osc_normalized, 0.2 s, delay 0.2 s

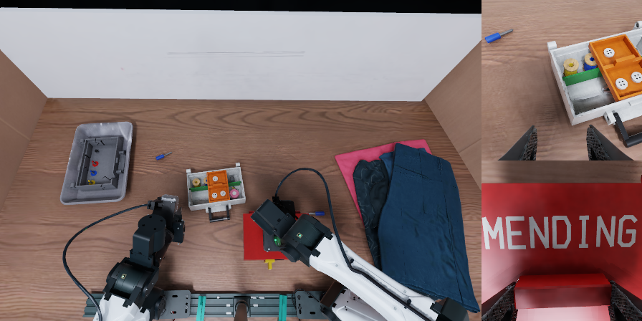R 176 -99 135, 23 1 -97, 2 -100 0, 56. L 244 200 148, 80 -10 -59, -13 -99 -2, 32. Camera 41 18 876, 45 -1 -89, 0 -100 1

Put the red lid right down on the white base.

[0.082, 0.088, 0.006, -0.001, -0.005, 0.015, 0.09, 0.000, 0.000, 0.000, 0.000, 0.000, 0.000, 0.29]
